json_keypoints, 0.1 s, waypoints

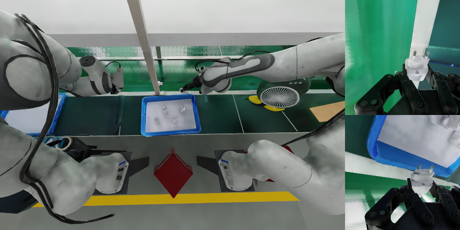R 515 -88 89, 3 65 -76, -53 66 54, 39. L 548 447 62, 22 15 -96, -97 -8 -23, 39. Camera 70 9 723, 36 -1 -93, -2 -100 0
{"right": {"points": [511.9, -165.8, 181.0, 530.9, -107.8, 73.6, 500.0, -68.9, 105.2]}, "left": {"points": [521.8, 429.7, 178.1, 519.6, 445.0, 55.5, 577.0, 449.8, 69.4]}}

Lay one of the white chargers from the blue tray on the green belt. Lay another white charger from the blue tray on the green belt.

{"right": {"points": [583.2, -124.1, 158.7, 606.3, -51.5, 65.5, 587.4, -45.3, 67.8]}, "left": {"points": [598.3, 481.9, 150.2, 616.9, 543.0, 48.1, 636.1, 543.4, 53.8]}}
